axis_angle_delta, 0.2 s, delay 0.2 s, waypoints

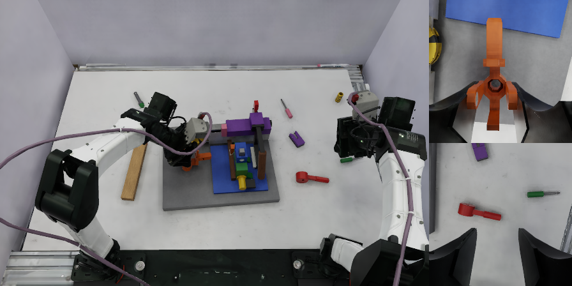R 275 -351 206, 64 12 -76, 18 -98 -1, 49. L 298 91 101, 7 -63 -77, -97 -22 9, 40. Camera -168 9 954, 52 0 -86, -1 -100 0

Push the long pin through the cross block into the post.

right position: 0.0 0.0 -0.1; rotation: -0.57 0.61 0.55 0.3; gripper: 5.0
left position: 1.4 -3.2 1.7; rotation: -0.58 -0.52 -0.63 12.5; gripper: 0.0
